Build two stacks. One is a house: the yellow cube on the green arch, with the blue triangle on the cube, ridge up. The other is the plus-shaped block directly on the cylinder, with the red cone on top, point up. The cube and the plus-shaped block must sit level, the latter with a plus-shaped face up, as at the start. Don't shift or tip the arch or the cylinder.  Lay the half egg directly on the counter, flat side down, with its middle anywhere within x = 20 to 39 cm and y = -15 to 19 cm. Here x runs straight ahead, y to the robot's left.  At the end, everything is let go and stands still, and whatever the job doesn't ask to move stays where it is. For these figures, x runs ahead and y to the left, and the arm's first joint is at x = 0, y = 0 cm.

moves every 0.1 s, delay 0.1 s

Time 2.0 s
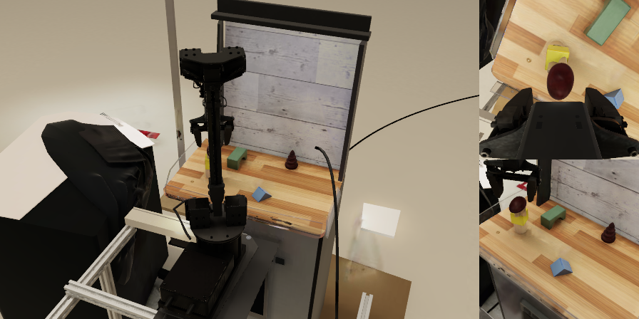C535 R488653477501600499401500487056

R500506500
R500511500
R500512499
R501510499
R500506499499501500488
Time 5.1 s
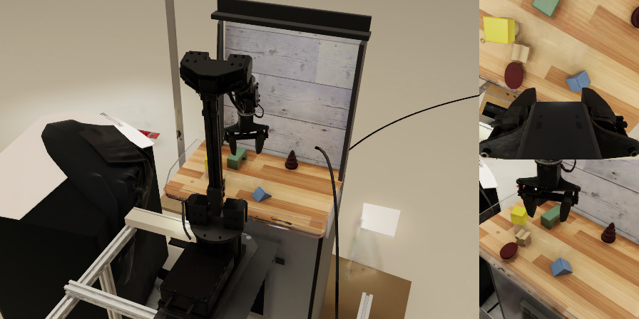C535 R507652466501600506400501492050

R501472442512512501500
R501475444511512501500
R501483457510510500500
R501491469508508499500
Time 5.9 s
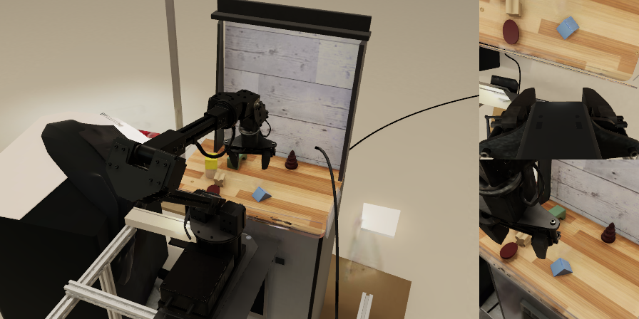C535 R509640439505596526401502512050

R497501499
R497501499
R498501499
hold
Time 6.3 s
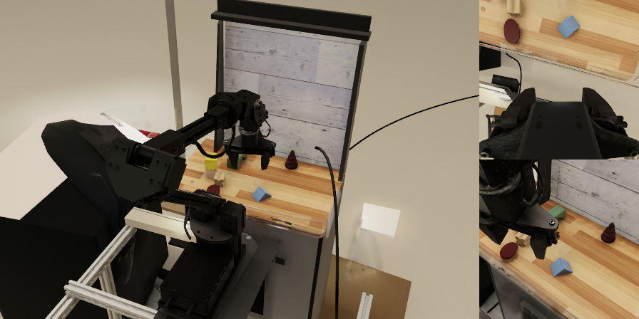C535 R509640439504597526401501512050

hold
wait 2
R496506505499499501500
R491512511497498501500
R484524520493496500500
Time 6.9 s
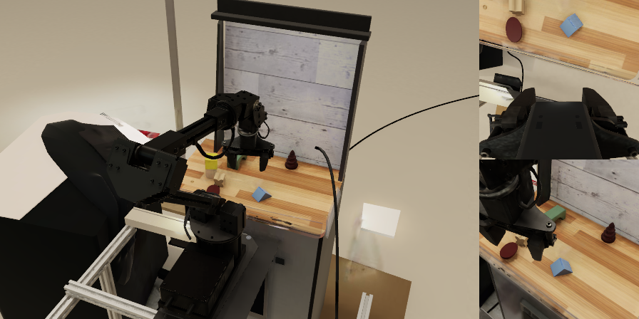C535 R508641440502597525401499513050

R478533527491493500500
R471539533488490500500
R470541537487490499500
R471542537488490499500
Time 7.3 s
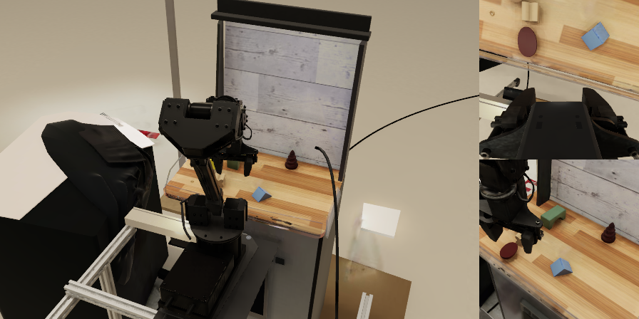C535 R499654450500599514400499510050

R473539537491492499500
R480532527493494499500
R486525520495495499500
R494519510498498499500
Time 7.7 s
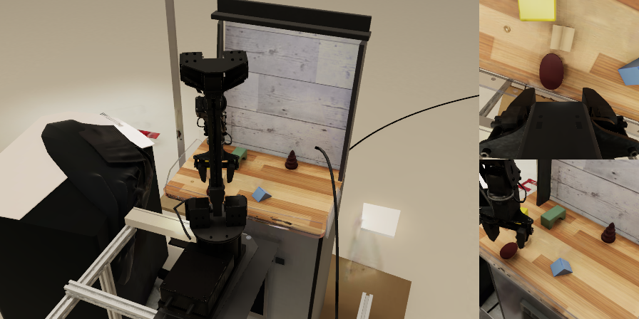C535 R491668461500600501400500501050

R498517502499499499500
R499513498
R500510498
R500506498
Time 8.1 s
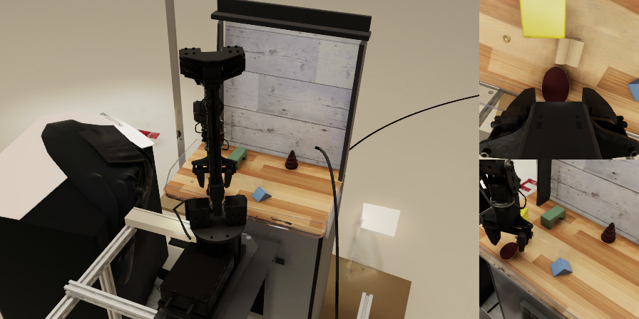C535 R490673463500600501400500500050

R500503500
hold
hold
hold
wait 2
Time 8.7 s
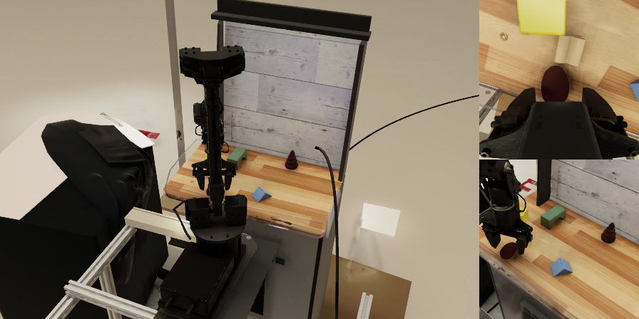C535 R490674462501600500400501500050

hold
hold
R498502499
R496504498
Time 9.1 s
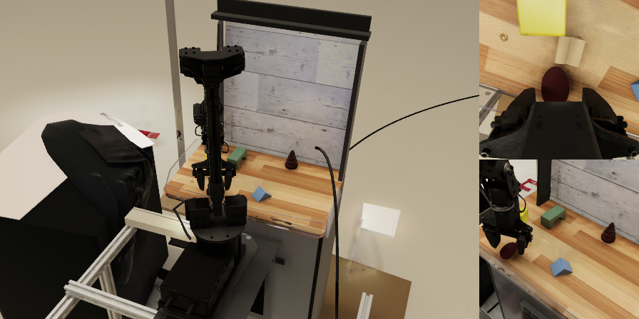C535 R489674463501600501400501500050

R497505498
R499506498
R500507498
R500508497
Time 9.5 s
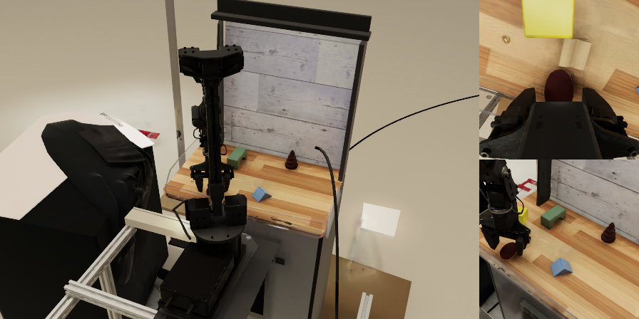C535 R489676463501600502400501500050

R500507498
R500506498499501500500
R500505498
R500505497
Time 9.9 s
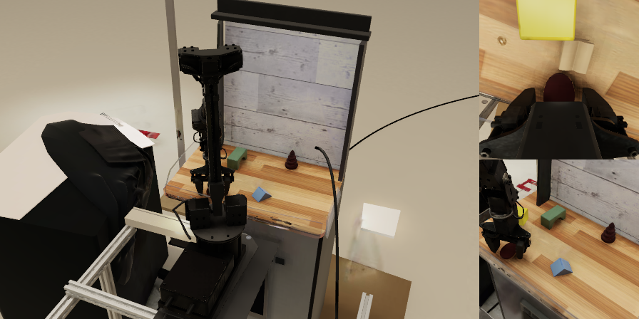C535 R489678463501600501400501500050

R500503498500500501494
R500501498499500501494
hold
hold
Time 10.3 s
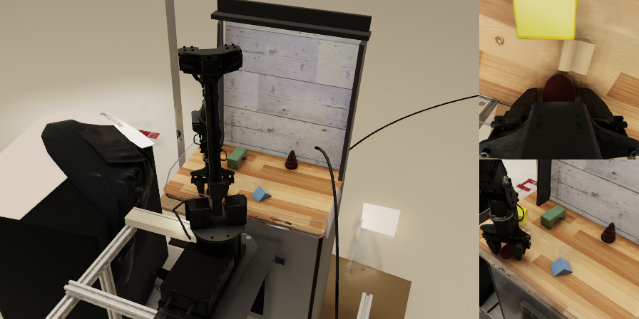C535 R489679462501600501400501500045

hold
hold
R500500499500500500476
R499500500500500500476
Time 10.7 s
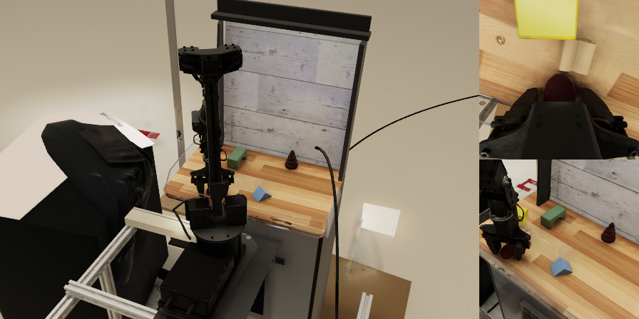C535 R488679462501600501400501500039

R500500499500500500488
R500500500500500500491
R500500499500500500491
R500500500500500500491
R500489500
R500478500
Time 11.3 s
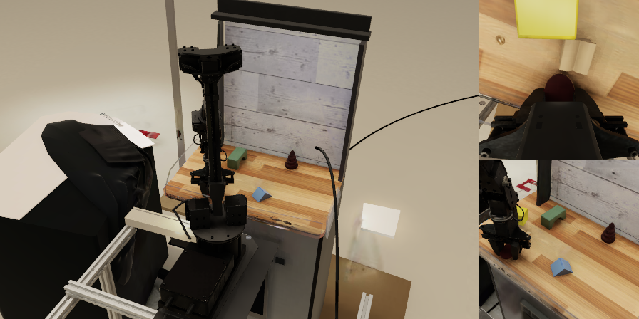C535 R488679462501600500400501500031

R509466502501494500490
R518457506503489500490
R539465510504480500490
R556474513504471501490
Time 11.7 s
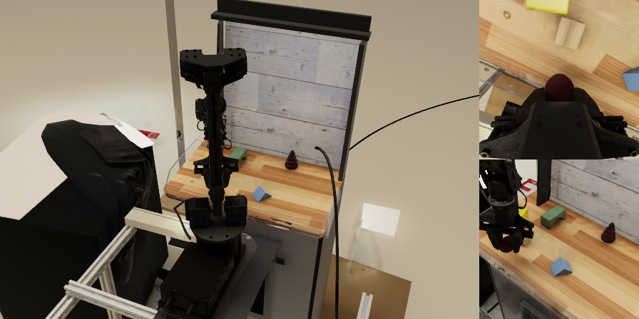C535 R493668460500600497401500483031

R566490510502471500490
R569501510502471500490
R570508509502471499490
R570513509502472499490
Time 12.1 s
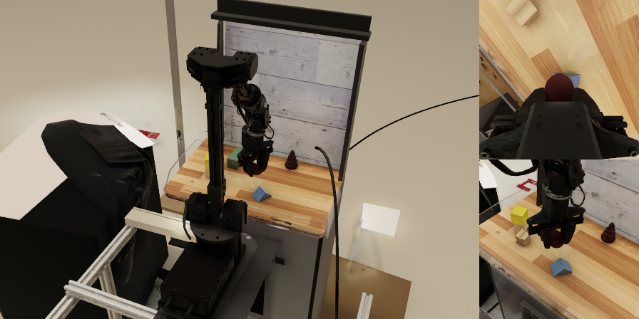C535 R516664464499600500425500434031

R564516508501475499490
R559518508501478499490
R544517505501485499490
R531515504502492499490
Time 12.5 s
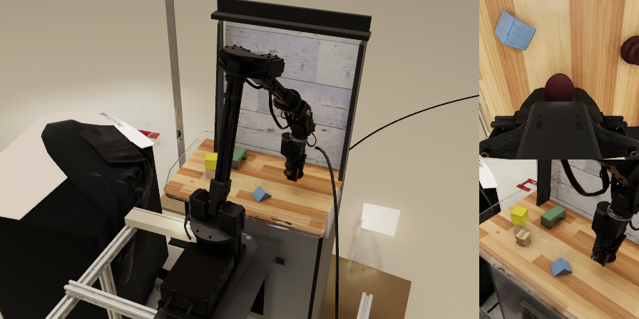C535 R538670466499600500458500409031

R514515501500496500490
R504515498
R500512498500500500490
R500508499500501501490
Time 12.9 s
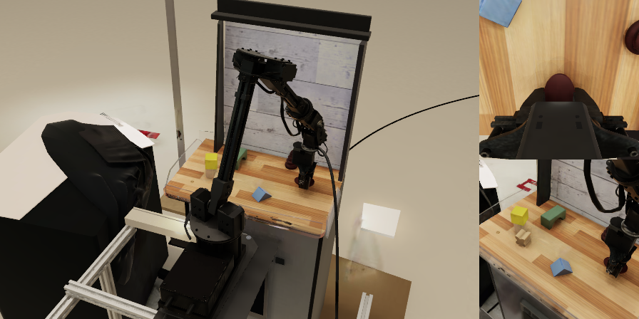C535 R543676467499600501463500407031

R500505499
R500502499
hold
hold
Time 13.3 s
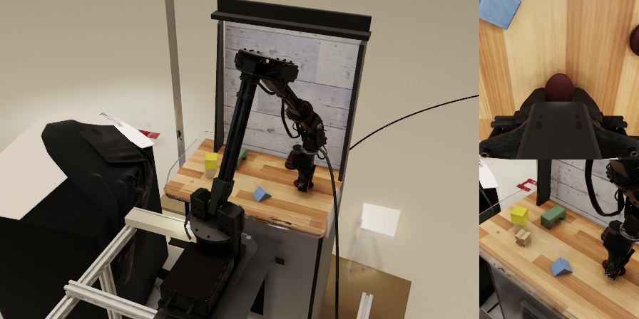C535 R543677466498600500462499407031

R502500500
hold
hold
hold
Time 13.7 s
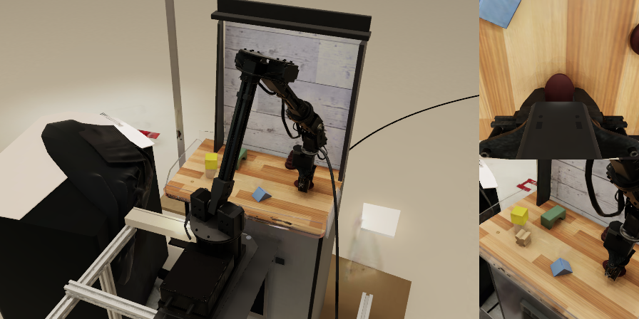C535 R543678466498600501462500407031

hold
R500502500
R500504500
R500504500
R499504500
R500503500
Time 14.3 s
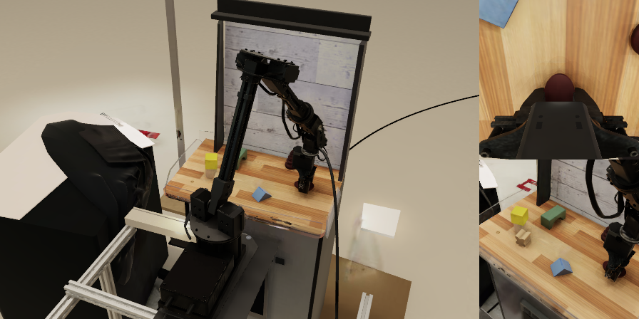C535 R543678467499600501462500407031

hold
R500501500499500500519
R500500500500500500519
R500501500500500500512
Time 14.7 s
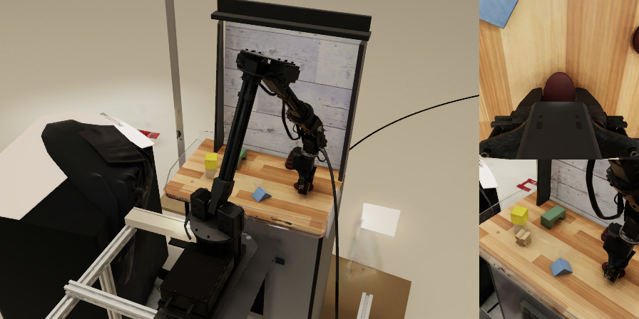C535 R543679466498600501462500407041

hold
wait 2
R500498500501500503500
R500496501503499506500
R500496502506500514500
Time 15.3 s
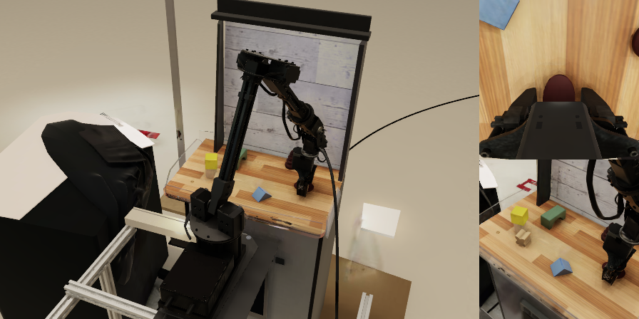C535 R543679467496600502463500407048

R500496501508501522500
R504496501511503526500
R504497499512503528500
R504498499512503528500
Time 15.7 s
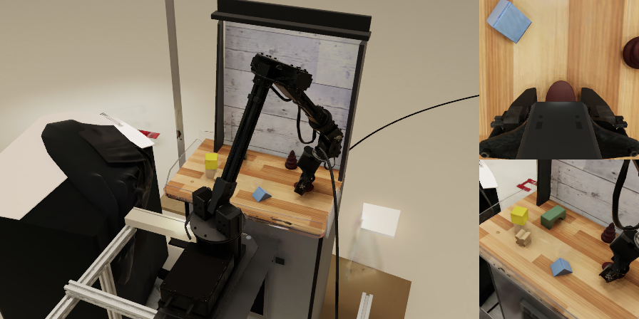C535 R540677467463592514464500407048

R504498500511502529500
R504500500510501525500
R504502499508502521500
R503502500506501516500
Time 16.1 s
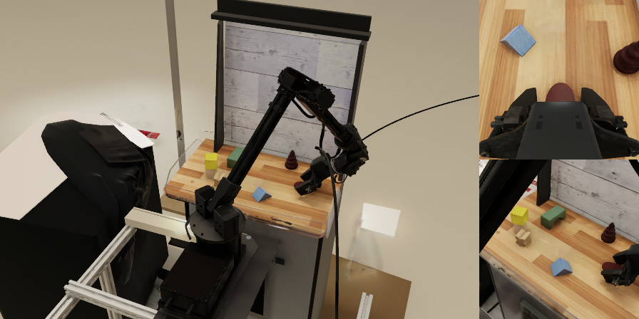C535 R540676467431568526463499407048

R503502501505500511500
R502502501503500505500
R502502501
R503500502
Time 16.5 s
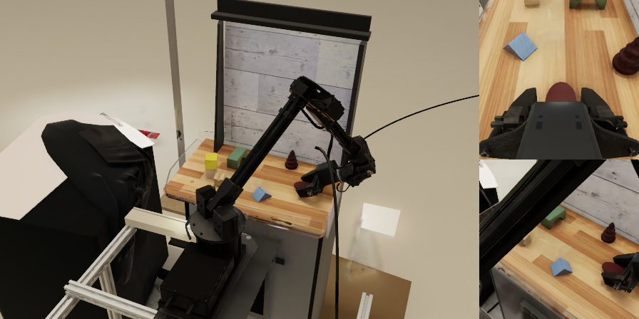C535 R540677467423556530463498407048

R503500501
R502499501
hold
R502500501
hold
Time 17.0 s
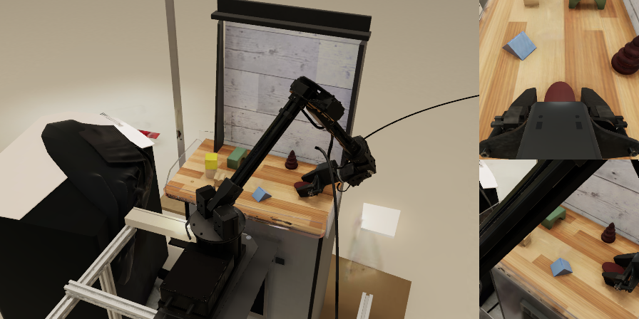C535 R540677468423556530463499407048

hold
hold
R500500500500500501473
R500500500500500501473
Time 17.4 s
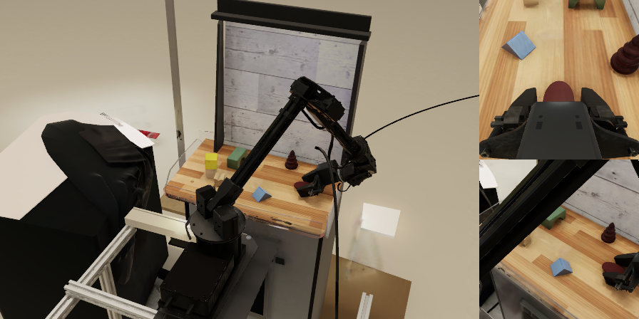C535 R540677468423556530463499407042

R500500499500500500486
R500500500500500500491
R500500500500500500491
R500500500500500500491
R500497499499500498490
R500493500498500495490
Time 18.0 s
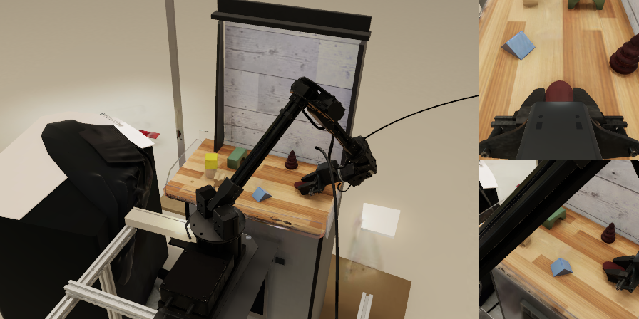C535 R541677468423556530463499407031

R500491500496500488490
R500490500493500482490
R499488500490499475490
R498489502488498470490
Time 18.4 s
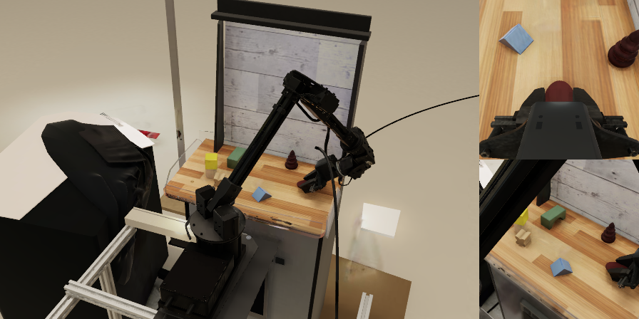C535 R542675467435571528460499408031

R497489502486497465490
R497490503485497461490
R496491504485496460490
R494493504484495460490
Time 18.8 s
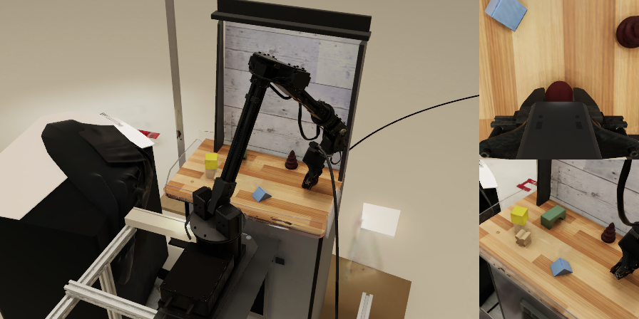C535 R544674466481598507458498409031

R493497504484495460490
R493499506484494460490
R492501506484493463490
R492503505484494465490
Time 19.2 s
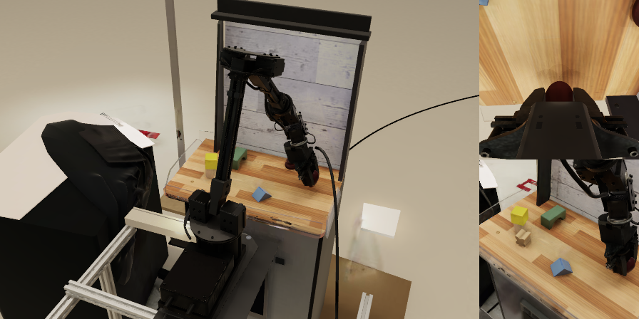C535 R547672466541590484458504409031

R492506502484495469490
R492505502485495472490
R494504502488496478490
R495504503491497484490
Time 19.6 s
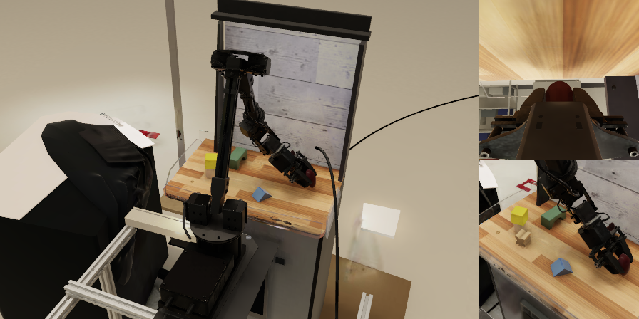C535 R547673465575558469461502408031

R497503503496498490490
R498504505499498495490
R499502504500498497490
R499501504
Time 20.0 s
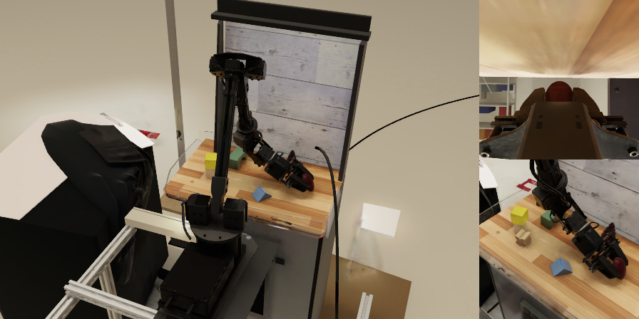C535 R546675464582547466462499408031

R499499504
R499499504
R499499504
R499498504
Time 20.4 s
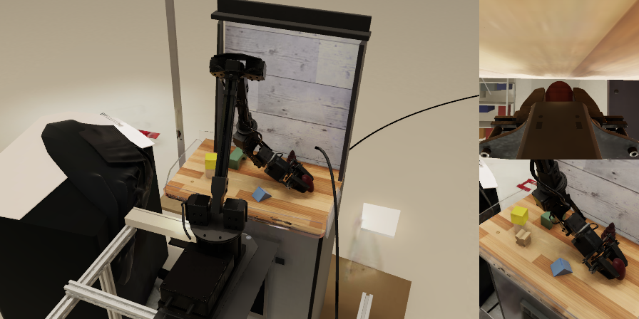C535 R546675465582546466462499407031

R500498503
hold
hold
hold
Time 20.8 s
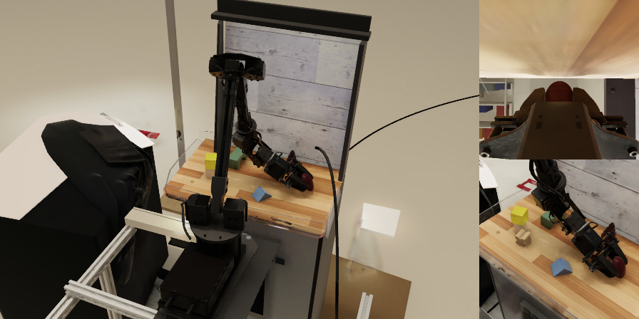C535 R546675465583546468463500407031

hold
R500502500
R500505500
R500505500
R500504500
R500502500500500500521
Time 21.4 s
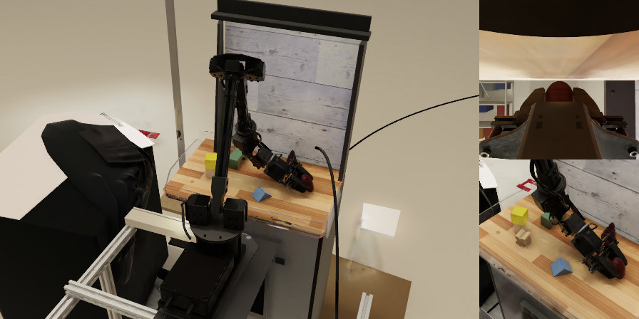C535 R546676465583545467463501407030

R500502500500500500521
R500502500500500501514
hold
hold
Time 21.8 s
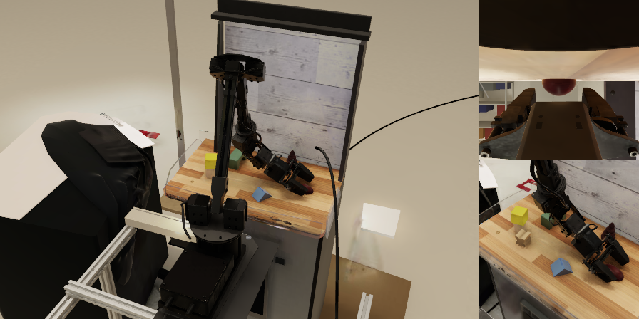C535 R546676465583545467463501407050

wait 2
R499489500
R498479500
R482473502504510509500
R467468506508520516500
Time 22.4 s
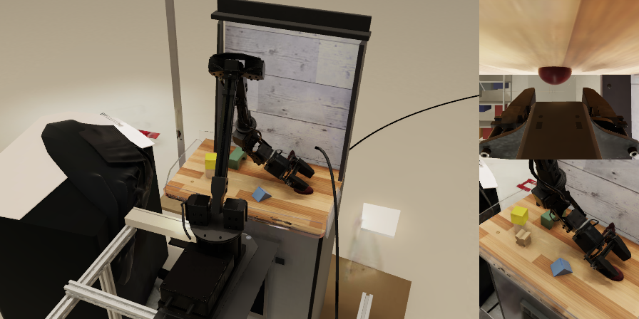C535 R545673466581548465461500408050

R453471514515525520500
R443476518520529522500
R441481517523530521500
R441485518525531519500
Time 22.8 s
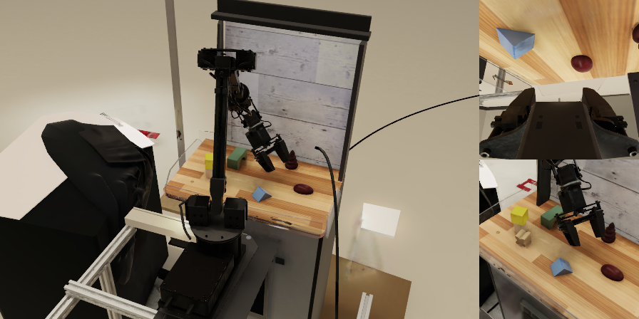C535 R524663470546575453428500431050

R442489517526531516500
R442492517528531513500
R445495515528528510500
R449497511525525507500
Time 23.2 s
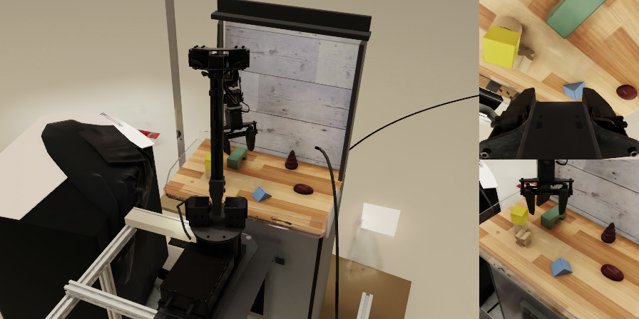C535 R501660479510596475404503473050

R461502506518517504500
R471506502512511502500
R483511499505505502500
R492515496
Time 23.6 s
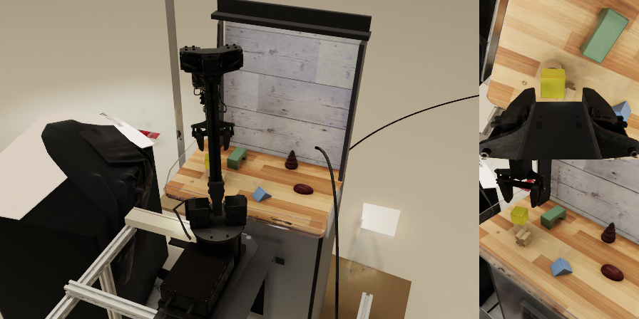C535 R488661483503600499400503498050

R498513497
R499510496
R499507495
R499504496
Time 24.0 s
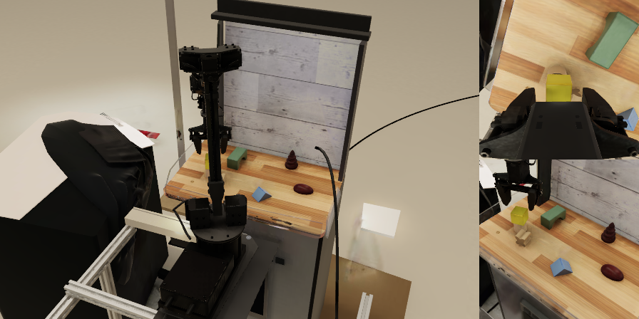C535 R487663484502600501400502498050

R498503496
R498503496
R499502497
R499502497
R499502498
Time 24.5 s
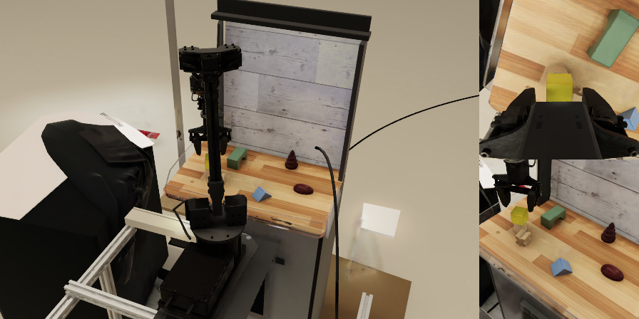C535 R487664483501600500400501498050

hold
hold
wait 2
R500508500
R500516500
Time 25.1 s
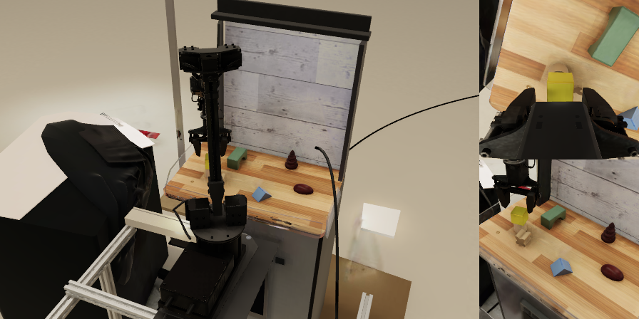C535 R486664483501600500400501499050

R500518499
R500515498
R500508499500500500491
R500503500500500500492
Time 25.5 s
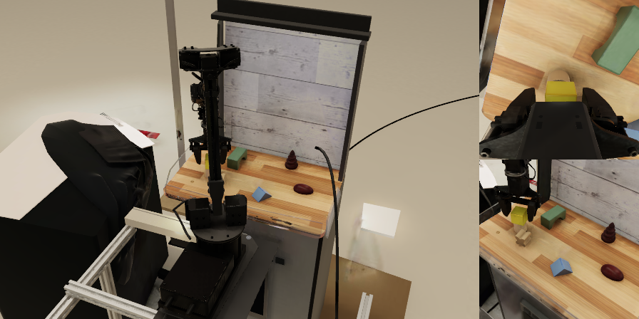C535 R486670483501600500400501499049

R500501501500500500472
R500500500500500500476
R500500500500500500488
R500500501500500500490
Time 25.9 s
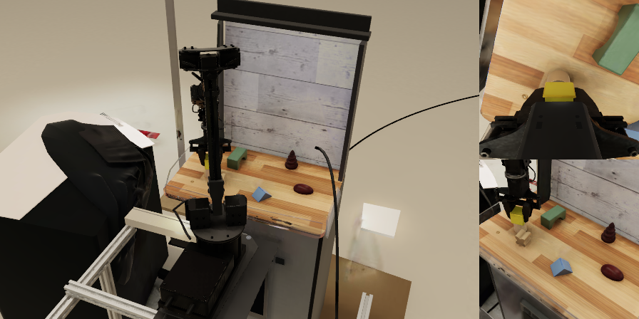C535 R486671483501600500400501499029

R500500501500500500491
R500500500500500500491
R500489501
R501478501500501500490
R514478513501511500490
R526482528504521500490
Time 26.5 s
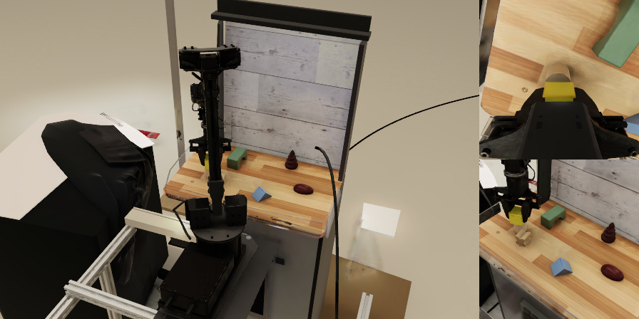C535 R487669482501600497400501500029

R535490534503527499490
R541495534502528499490
R533502526501522500490
R525505518500516500490
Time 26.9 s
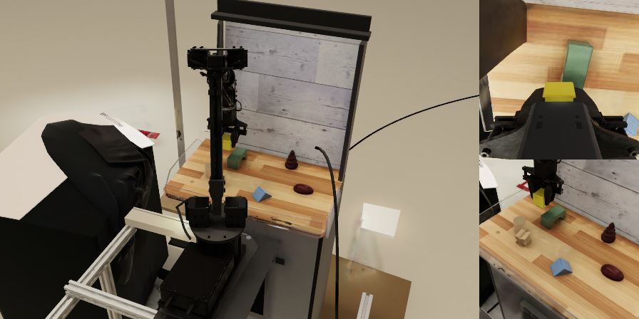C535 R498664495501600502405500532029

R514510507499508500490
R506513499499503500490
R503511497
R502508498499502499490
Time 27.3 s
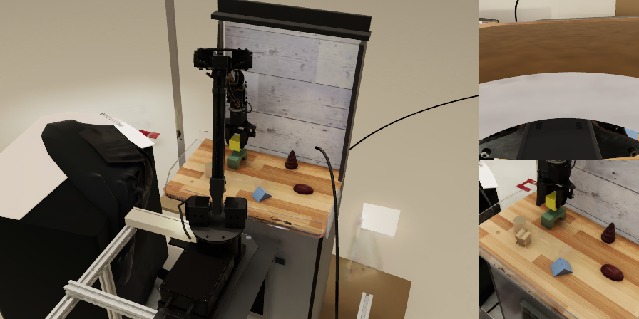C535 R502668498501600501409500541029

R502505497
R502502499
R502500499
R503500499
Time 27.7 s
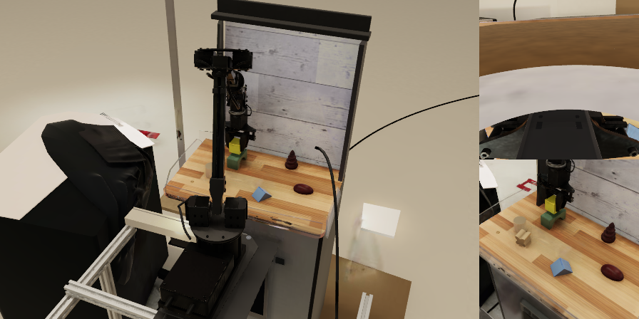C535 R502669497501600500409501542029

R502499500
R502499500
hold
R501502500
R501505500
